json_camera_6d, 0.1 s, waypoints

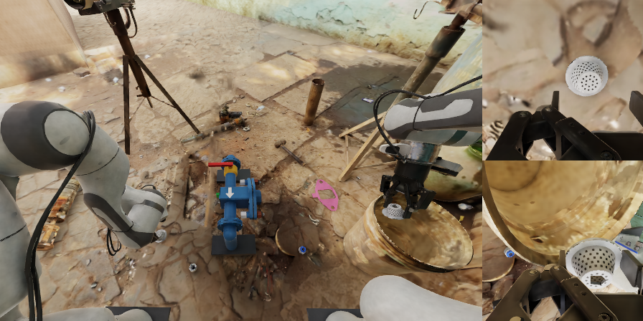R 489 158 579, -12 96 24, 15 25 -96, 61. L -396 322 838, 0 65 76, 49 66 -57, 76. Camera 919, -1 -64 -76
{"right": {"position": [0.489, 0.158, 0.579], "rotation": [0.981, 0.083, 0.174, 0.148, 0.254, -0.956], "gripper": 0.061}, "left": {"position": [-0.396, 0.322, 0.838], "rotation": [0.872, -0.376, 0.314, 0.490, 0.663, -0.566], "gripper": 0.076}}

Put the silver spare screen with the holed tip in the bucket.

{"right": {"position": [0.516, 0.147, 0.568], "rotation": [0.976, 0.083, 0.199, 0.173, 0.251, -0.952], "gripper": 0.021}, "left": {"position": [-0.396, 0.321, 0.836], "rotation": [0.875, -0.379, 0.302, 0.484, 0.667, -0.566], "gripper": 0.076}}
